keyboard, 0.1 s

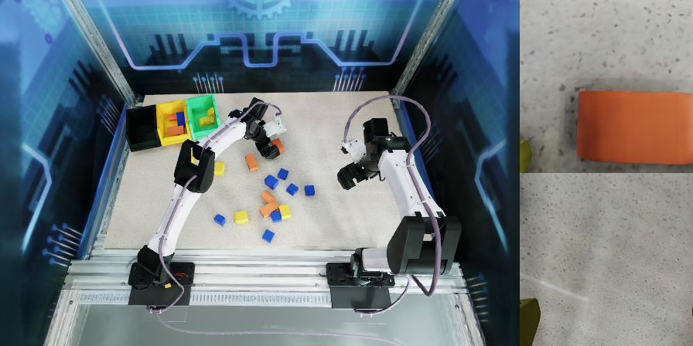R 288 793 435, 1 97 24, 88 -12 45, 88. L 19 928 653, 48 86 17, 36 -2 -93, 91. Camera 943, -2 87 49, 100 3 0

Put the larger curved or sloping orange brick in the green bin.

L> d1 f1 x3
